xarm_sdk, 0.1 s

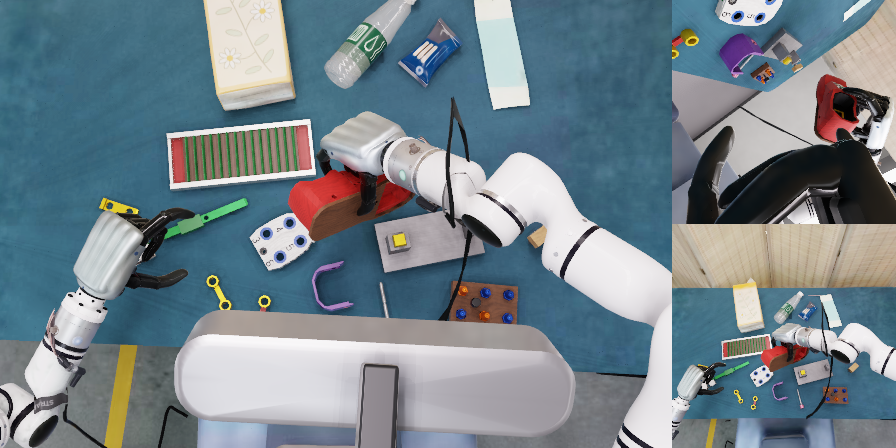R 423 -8 222, -61 32 -73, 71 62 -32, 61, tips -27 93 125, -41 141 140, -43 79 92, -54 79 74, -68 84 61. L 347 221 198, 3 -95 -32, 81 -16 56, 83, tips 38 73 133, 52 149 138, 49 78 87, 63 78 74, 72 83 55. Camera 209 1 1117, 19 1 -98, 3 -100 0
right.set_servo_cartesian([422.6, -7.8, 222.3, -156.4, -37.4, 116.3])
right.set_gripper_position(508)
right.move_thumb(-27.1, 92.6, 125.1)
right.move_index(-41.1, 140.8, 140.2)
right.move_middle(-42.7, 79.3, 92.4)
right.move_ring(-54.2, 78.9, 74.1)
right.move_little(-68.4, 84.2, 61.4)
left.set_servo_cartesian([347.0, 220.6, 198.4, 119.9, 50.1, 25.6])
left.set_gripper_position(715)
left.move_thumb(37.5, 73.1, 133.1)
left.move_index(51.5, 149.3, 138.2)
left.move_middle(49.4, 78.0, 86.6)
left.move_ring(63.2, 78.2, 73.8)
left.move_little(72.2, 83.5, 54.6)

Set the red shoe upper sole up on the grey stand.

right.set_servo_cartesian([401.8, 13.5, 215.5, -153.6, -44.2, 117.0])
right.set_gripper_position(331)
right.move_thumb(-27.2, 92.5, 125.2)
right.move_index(-41.1, 140.7, 140.2)
left.set_servo_cartesian([352.0, 187.1, 200.5, 114.1, 50.2, 16.0])
left.set_gripper_position(659)
left.move_thumb(37.2, 74.7, 132.4)
left.move_index(51.9, 147.5, 138.3)
